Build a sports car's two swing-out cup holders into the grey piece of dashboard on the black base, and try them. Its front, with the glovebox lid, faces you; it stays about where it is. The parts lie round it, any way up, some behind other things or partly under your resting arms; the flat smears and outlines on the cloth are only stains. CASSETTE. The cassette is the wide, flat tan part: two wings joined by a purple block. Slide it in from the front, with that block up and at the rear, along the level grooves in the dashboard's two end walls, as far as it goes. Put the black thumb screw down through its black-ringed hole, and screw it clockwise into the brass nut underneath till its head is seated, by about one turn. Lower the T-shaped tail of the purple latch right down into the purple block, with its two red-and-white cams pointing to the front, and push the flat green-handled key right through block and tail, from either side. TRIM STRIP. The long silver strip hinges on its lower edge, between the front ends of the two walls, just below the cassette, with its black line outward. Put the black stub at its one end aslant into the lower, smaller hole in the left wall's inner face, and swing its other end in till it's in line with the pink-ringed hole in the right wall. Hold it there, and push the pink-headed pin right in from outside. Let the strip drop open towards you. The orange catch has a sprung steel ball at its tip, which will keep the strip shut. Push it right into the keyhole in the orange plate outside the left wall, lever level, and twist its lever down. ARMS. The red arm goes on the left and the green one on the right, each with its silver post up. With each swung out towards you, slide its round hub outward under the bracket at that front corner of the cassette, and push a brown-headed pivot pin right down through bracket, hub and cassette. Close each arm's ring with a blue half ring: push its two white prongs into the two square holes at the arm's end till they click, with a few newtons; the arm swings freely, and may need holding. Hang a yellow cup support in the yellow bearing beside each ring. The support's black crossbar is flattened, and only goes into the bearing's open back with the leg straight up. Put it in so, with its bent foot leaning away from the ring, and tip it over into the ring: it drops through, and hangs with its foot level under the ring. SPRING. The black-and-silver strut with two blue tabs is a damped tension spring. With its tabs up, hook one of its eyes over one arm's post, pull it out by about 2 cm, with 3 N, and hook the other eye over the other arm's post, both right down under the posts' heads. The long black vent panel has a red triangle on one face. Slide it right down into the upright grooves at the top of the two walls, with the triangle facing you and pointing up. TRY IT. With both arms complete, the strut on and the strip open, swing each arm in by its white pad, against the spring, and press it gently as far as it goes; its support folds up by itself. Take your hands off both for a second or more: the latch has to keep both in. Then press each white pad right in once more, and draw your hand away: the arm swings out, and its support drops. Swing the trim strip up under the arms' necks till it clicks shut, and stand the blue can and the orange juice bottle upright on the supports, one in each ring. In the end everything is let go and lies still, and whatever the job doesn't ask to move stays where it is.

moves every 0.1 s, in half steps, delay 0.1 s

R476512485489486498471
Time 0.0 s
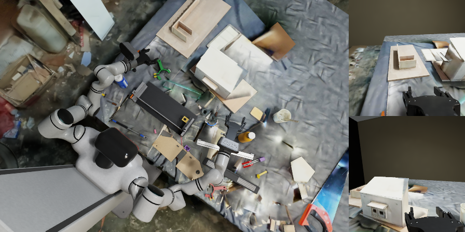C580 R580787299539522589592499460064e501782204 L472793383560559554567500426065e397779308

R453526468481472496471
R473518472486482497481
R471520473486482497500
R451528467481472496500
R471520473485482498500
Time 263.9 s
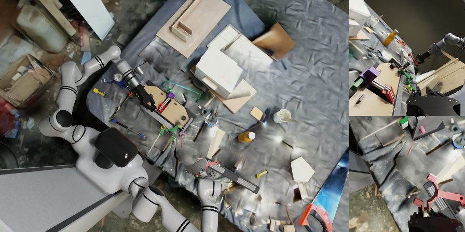C580 R540807225507600504588492547021e528703174 L475788306557531424462428442022e387751337

R485478547503490501490 L495490510489492505500
R481478545503492501490 L496490512489490505500
R481472555503492501490 L496488512484488508500
R477468567506488501490 L494488516482486509500
R484478546503494501490 L496490512489490505500
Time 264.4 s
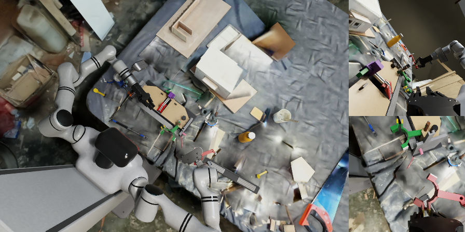C580 R535799240506599508584490554021e534706182 L473785309563524426474417451022e383753336

R480480546503494501490 L496490512489490505500
R472478556503490501490 L494488513484488508500
R467474567506488501490 L494488516482486509500
R478482543504492500490 L496492512489490505500
R472488542503492501490 L496490512489490505500
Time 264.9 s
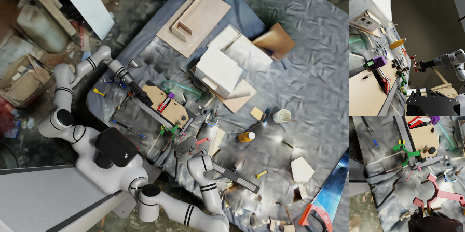C580 R530794251506599511580489558021e538708192 L472783312568520429483411458022e378753335

R462488548503490501490 L494486513484486508500
R454484562506488501490 L494488516484486508500
R471490540503492501490 L496494512490490506500
R468494539503492501490 L496490512490490506500
R458494546503492501490 L494486513485488507500
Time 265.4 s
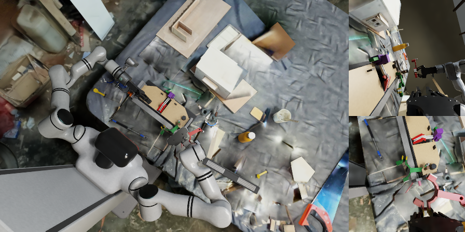C580 R521791262505599513576488563021e540709204 L471781314573516434493405468022e373754334

R448490559504488500490 L494488516484486508500
R465494542504490500490e501516554 L496492512487490506500
R465494542504490500490e497518552 L498496508496496500500
R457494549503492501490
R447492558504488500490
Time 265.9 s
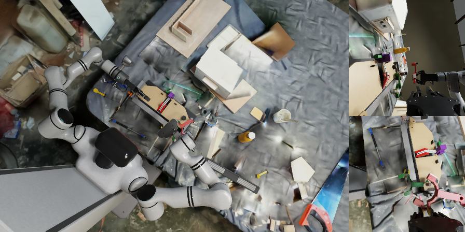C580 R511789273504599516572486568021e540712218 L469779317577514438499403477022e369753333

R464494540504492500490
R464494540503492501490
R457494549503492501490
R449492554504488500490
R464494540503490501490
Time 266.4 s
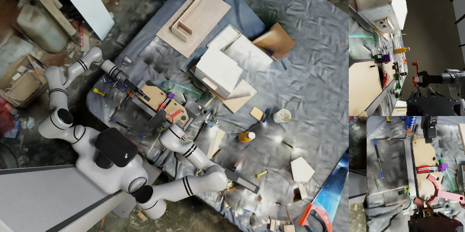C580 R500788285502598519567484573021e537712233 L469779317577513438499403477022e369753333

R469496534503494501490
R473496532502494499490
R472496527502494499490
R479498523503496501490
R483498518
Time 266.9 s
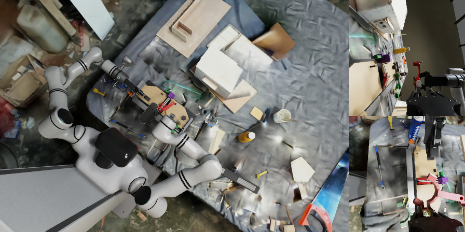C580 R493787292501598521562483576021e532712242 L470779317577513438499403477022e369753333

R486498516502496499490
R488498515
R490498514
R490498514502498499490
R490500514
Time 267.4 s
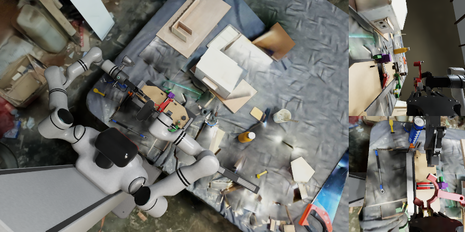C580 R490786296501598522561482577021e530712245 L470779317577513438499403477022e369753333

R492500510
R496500505
hold
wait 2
L508502490
L517504482
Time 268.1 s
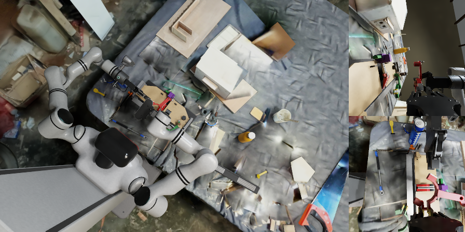C580 R489786297501597522560482578021e529712246 L470779317577513438498403477022e369754333

L516506480
L510508486
L510506489
R497498502 L510506486
R493498504 L510504486
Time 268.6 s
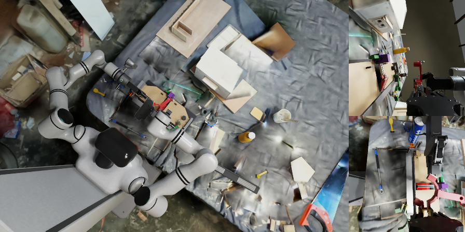C580 R490786296503598521561481577021e529712246 L473779314578513439498403477021e370755332

R491498508 L511504484
R489496509503496505490 L513502482
R485496510503496505490 L507500486500502500479
R481494512504498507490 L504498488500502500479
R481494512504498507490 L501492487497502499488
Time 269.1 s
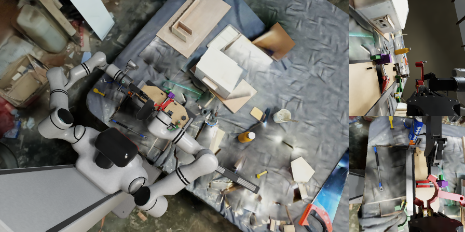C580 R492787295504598520560482578021e529712246 L475781313578515440500403476013e370755332

R481494512504498507490 L501492487497502499488
R481494512506498506490 L500492488497504499488
R480494513506498506490 L501492490
R483494514505498504490 L502492489
R483494514503498505490 L502492489
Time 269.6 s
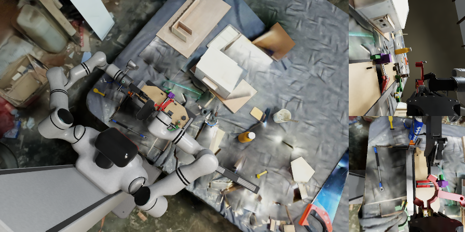C580 R491787295503598520561482577021e529712246 L475781313578515439500403476013e370755332

R481494512503498505490 L502492489
R481496512506498506490 L501494487
R481496512506496506490 L500494488
R483494514505496504490 L500492488
R483494514503498505490 L502492489
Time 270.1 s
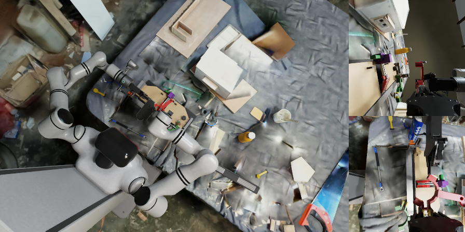C580 R491787295503598520561482577021e529712246 L475781313578515439500403476013e370755332

R481494512503498505490 L502492489
R481494512506498506490 L500494488
R481494512506498506490 L500494488
R483494514505496504490 L501494487
R483494514503496505490 L502494489
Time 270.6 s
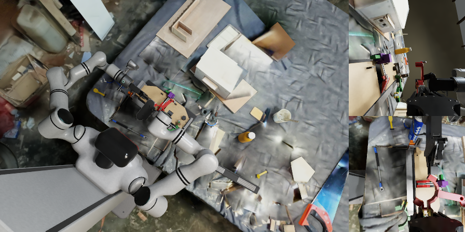C580 R491787295503598520561482577021e529712246 L475781313578515439500403476013e370755332

R483494514503496505490 L501494490
R481496512506498506490 L500494488
R480496510506498506490 L501494487
R481494512505498504490 L501494487
R483494514503498505490 L501494487
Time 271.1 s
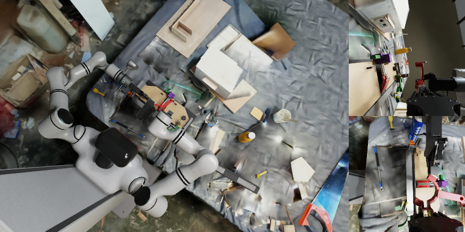C580 R491787295503598520561482577021e529712246 L475781313578515439500403476013e370755332

R483494514503496505490 L502494489
R481496512506498506490 L500494488
R481496512506498506490 L500494488
R481494512503496505514 L501494487
R483494514503496505508 L501492487
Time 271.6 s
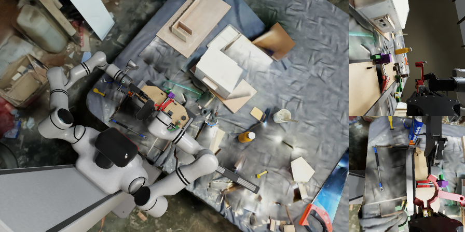C580 R491787296503598520561482578021e529712246 L475781313578515439500403476013e370755332

R485496510505498504505 L500494488
R487496506 L502494492
R488496508 L502494492
R488496508 L500494493
R488480503 L500494493
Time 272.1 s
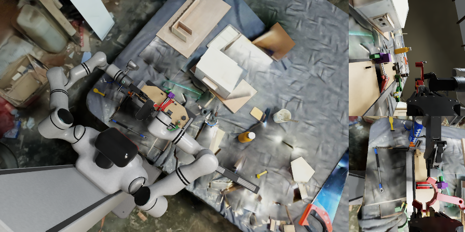C580 R491786296503598521560482578028e529712246 L475781312578515439500403476013e370755332

R488464500 L502494492
R488462500 L487500520496494498490
R496470500 L470504545492490498500
R505476490 L463508564491486501500
R505484492 L475504539496492500500
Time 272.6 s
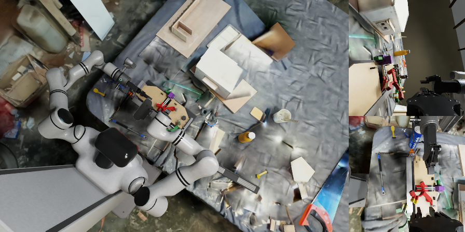C580 R488779296500597524560481578028e529709245 L472780318581511442499402480000e369756331

R500500500500500500500 L500500500500500500500
R500500500 L500500500500500500500
L496502505
R504500495 L497504507
R504500495
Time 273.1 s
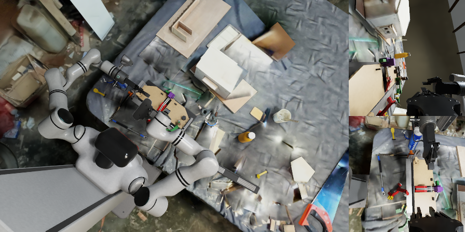C580 R487778297499597524560481578028e529708245 L470781321582510444500402481000e368756331

R504500495
hold
hold
R486510500492486495495
R467520504485474495495
R456526505482470495500
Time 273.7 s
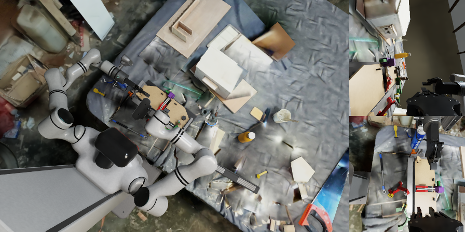C580 R486779297500598521554483582025e526708248 L470781321582511444500402481000e368756331

R458524501481470493500
R460518500481470493500
R463516498481470493500
R466510495481470493500
R470506493480470494500
